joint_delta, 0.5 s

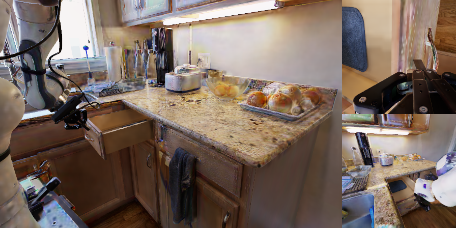R joints 26 27 27 -126 -81 138 39, 406 407 -66, 54 -12 -84, -82 16 -55, 0. Camera 3 -484 316, 72 61 -34, 64 -77 -3

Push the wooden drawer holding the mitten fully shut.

R531578431599360440571499
